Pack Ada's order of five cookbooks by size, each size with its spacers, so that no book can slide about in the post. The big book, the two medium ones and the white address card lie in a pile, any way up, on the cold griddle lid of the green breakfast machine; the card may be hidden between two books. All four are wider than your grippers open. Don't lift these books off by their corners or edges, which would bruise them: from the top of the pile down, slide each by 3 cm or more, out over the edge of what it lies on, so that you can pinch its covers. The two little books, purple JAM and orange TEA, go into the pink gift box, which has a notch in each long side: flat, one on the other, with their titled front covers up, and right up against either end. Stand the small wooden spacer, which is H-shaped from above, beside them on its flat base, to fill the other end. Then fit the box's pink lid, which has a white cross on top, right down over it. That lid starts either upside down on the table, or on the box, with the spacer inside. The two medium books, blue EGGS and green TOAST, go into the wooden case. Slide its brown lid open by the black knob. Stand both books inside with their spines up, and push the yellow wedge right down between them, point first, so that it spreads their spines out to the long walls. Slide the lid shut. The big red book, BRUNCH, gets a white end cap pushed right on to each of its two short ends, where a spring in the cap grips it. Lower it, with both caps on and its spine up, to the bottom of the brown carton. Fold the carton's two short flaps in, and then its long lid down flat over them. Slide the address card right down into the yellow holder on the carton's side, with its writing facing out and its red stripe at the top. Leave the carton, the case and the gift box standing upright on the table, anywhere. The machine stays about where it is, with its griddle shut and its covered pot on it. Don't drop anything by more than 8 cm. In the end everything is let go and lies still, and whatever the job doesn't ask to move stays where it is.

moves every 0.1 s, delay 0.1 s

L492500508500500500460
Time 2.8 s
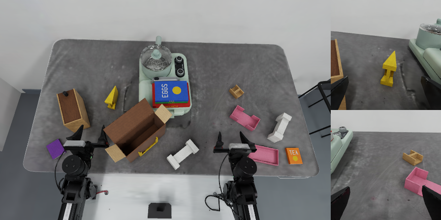C567 R580706309502526597600499498086 L434700315509514599599486493086

L484500516500500500460
L472497524498501502468
L464493529497501504487
L460482529488500507500
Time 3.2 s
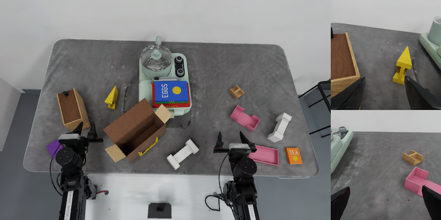C567 R580706309502526597600499498086 L425703322505523597599486498043

L461475527479500509500
L464480525471501507500
L468492521467501505500
L467503525472501503500
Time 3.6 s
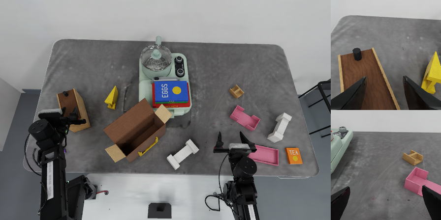C567 R580706309502526597600499498086 L410692334500547588600496502041

L465512529477501502500
L471517525484501501500
L478515518491500501500
L489509510496501501500
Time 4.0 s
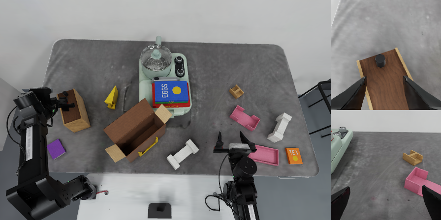C567 R580706309502526597600499498086 L399695345499568573600500502041

L496504504
hold
hold
hold
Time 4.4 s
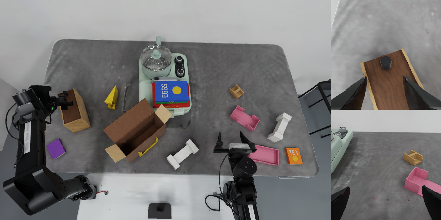C567 R580706309502526597600499498086 L396697347498570571600501501041

L500508509
L500515516
L500518521
L498517523
L498513519
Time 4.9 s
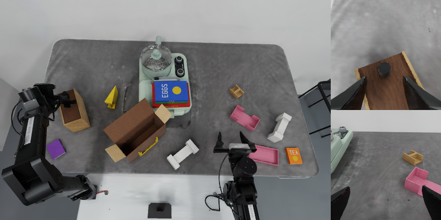C567 R580706309502526597600499498086 L396703352499572570600501500041

L498509515
L499503509
L499501505
L500499503
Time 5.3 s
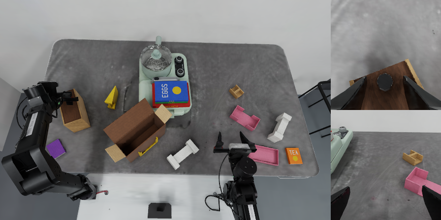C567 R580706309502526597600499498086 L396707356499571570600501500041

L500500502
hold
hold
hold
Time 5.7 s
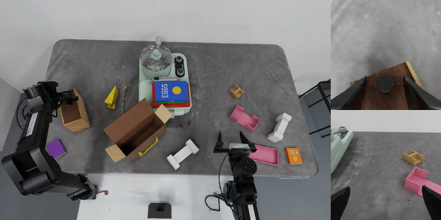C567 R580706309502526597600499498086 L396707357499571571600501500041

hold
hold
hold
L500500500500499499460
L500500500500500499460
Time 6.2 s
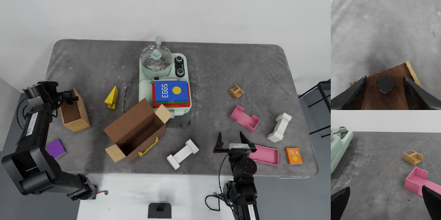C567 R580706309502526597600499498086 L396707357499571571600501501041

L500500500500500500474
L500500500500500500485
L500500500500500500484
L500500500500500500484
L497500506
L494500513
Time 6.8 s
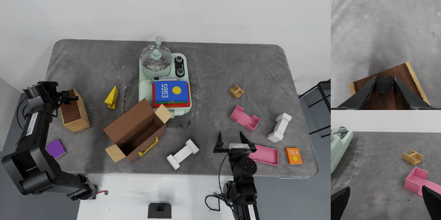C567 R580706309502526597600499498086 L396707357499571571600501501017

L490499523
L487499530
L486499533
L485499533
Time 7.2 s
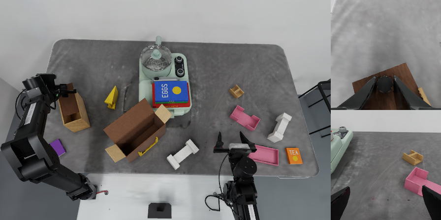C567 R580706309502526597600499498086 L392707367499571571600501501017

L485499533
L485498533
L485498533
L485498533
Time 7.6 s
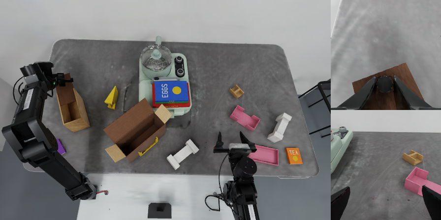C567 R580706309502526597600499498086 L387707381499571571600501501017

L488499527
L491499521
L494499516
L495499512
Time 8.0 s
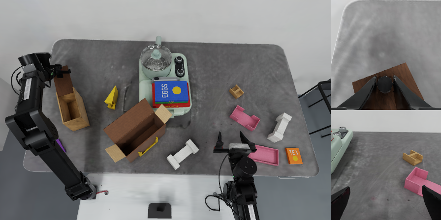C567 R580706309502526597600499498086 L383707391499571570600500501017

L497499507
L499499503
hold
hold
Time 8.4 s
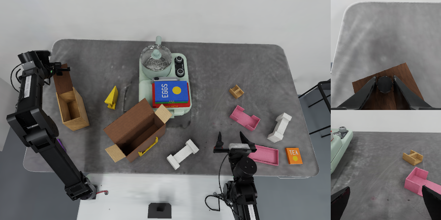C567 R580706309502526597600499498086 L382707393499571570600501501017

R507497499496502497494 L500499501501500500520
R515493498491505493494 L500499501501500500520
R526483499484507488500 L500487497501500500516
R536475500480509485500 L501477493
R545474502474509485500 L501469490
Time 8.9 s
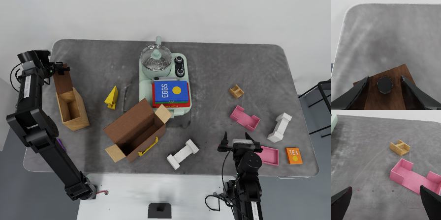C567 R588704308514542590599489490081 L382704393499571571600501501036

R549476503469508486500 L501468489
R557481505466505490500 L501484492
R563486504465504493500 L501497495
R566495501466502499500 L501504496
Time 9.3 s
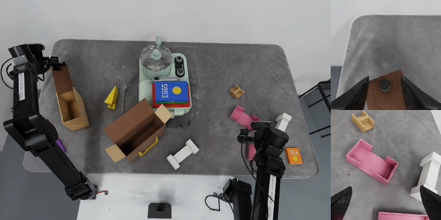C567 R610696308531572562595471486081 L382693391498569572600501501036

R568502498468501503500 L501503497
R567511492471499508500 L501503498
R564517487474498511500 L501502498
R559525481479498513500 L500502499
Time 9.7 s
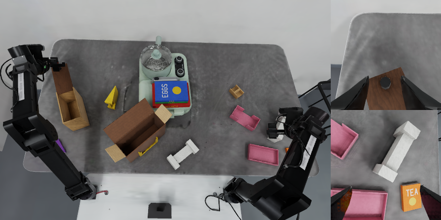C567 R638698306527593525596474493081 L382694391499570571600501501036

R555530478482497515500
R547536475486497516500
R540541474489497515500
R524538482493498512500
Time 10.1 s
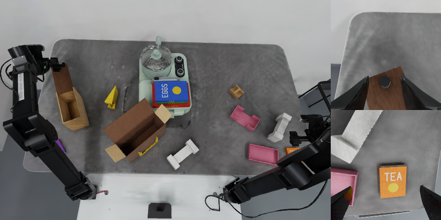C567 R660712295509600503600491497081 L382694390499570571600500501036

R514534490497498508500
R505517498500498504500
R502505502
R499500504
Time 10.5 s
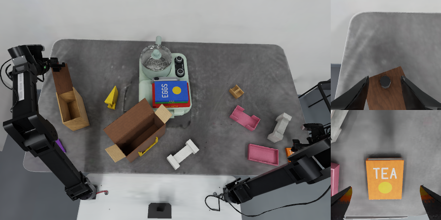C567 R666722290500600498600499498081 L382694390499570571600500501036

R498500504
R498500503
R498500503
R498500503
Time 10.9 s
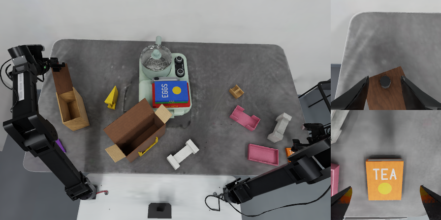C567 R666722290500600499600500498081 L382694390499570571600500501036

R499500502
hold
hold
hold
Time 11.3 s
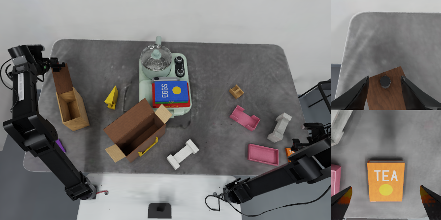C567 R665722291499600500600501499081 L382694390499570571600500501036

R500512499
R501523498
R501531498
R502532499
R502525500
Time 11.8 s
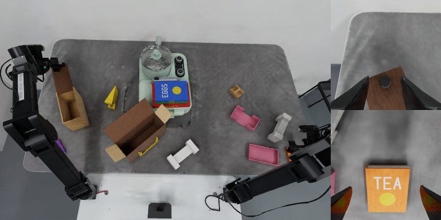C567 R665730290498600499600502499081 L382694390499570571600500501036

R502518501
R502509501
R501504500
R499502500
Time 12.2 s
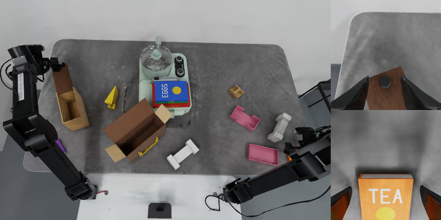C567 R665736290499600500600501499081 L382694390499570571600500501036

R499502499
R499502499
hold
hold
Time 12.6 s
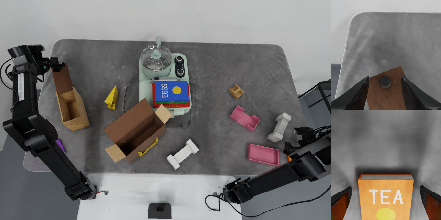C567 R665736290499600500600501499081 L382694390499570571600500501036

hold
hold
R500500500500500500460
R500500500500501500460
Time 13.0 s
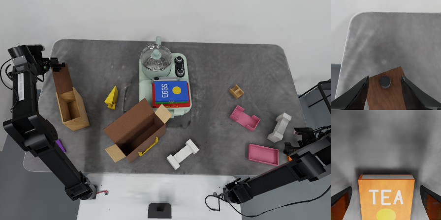C567 R665737290499600500600501499074 L382694390499570571600500501036

R500500500500500500460
R500500500500500500460
R500500500500500500460
R500500500500500500460
